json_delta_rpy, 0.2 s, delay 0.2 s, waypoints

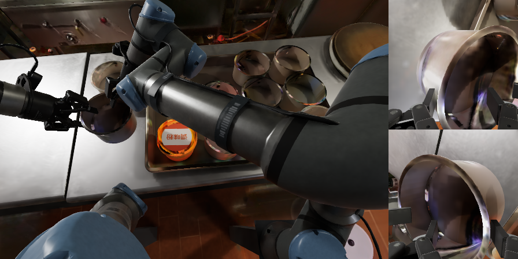R 427 230 240, -32 51 -80, 39 -70 -60, 63. L 376 327 241, 22 -50 -84, 45 -71 54, 62. Camera 78 -4 766, 44 0 -90, -1 -100 0

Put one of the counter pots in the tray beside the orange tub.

{"right": {"position": {"x": 13.6, "y": -15.9, "z": 3.9}, "rotation": {"roll": 0.5, "pitch": 0.0, "yaw": 1.1}, "grip": 0.70}, "left": {"position": {"x": 13.0, "y": -22.5, "z": 0.6}, "rotation": {"roll": -0.5, "pitch": -0.5, "yaw": 0.8}}}
